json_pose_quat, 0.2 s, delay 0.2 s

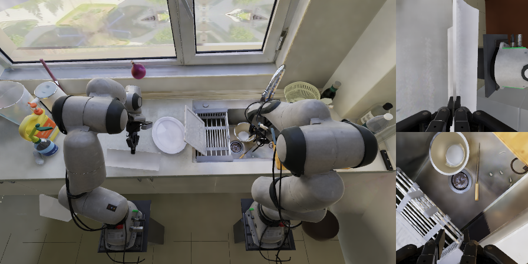R 384 -331 105, 12 28 -95, -70 -65 -28, 31. L 324 331 86, -79 6 -61, -61 8 79, 5. Camera -168 -44 1180, 49 1 -87, -1 -100 -2
{"right": {"position": [0.384, -0.331, 0.105], "rotation": [0.155, -0.909, 0.386, 0.002], "gripper": 0.031}, "left": {"position": [0.324, 0.331, 0.086], "rotation": [0.304, 0.597, -0.671, -0.318], "gripper": 0.005}}

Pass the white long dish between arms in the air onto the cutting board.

{"right": {"position": [0.383, -0.331, 0.104], "rotation": [0.155, -0.909, 0.386, 0.004], "gripper": 0.030}, "left": {"position": [0.326, 0.338, 0.096], "rotation": [0.308, 0.588, -0.664, -0.344], "gripper": 0.000}}
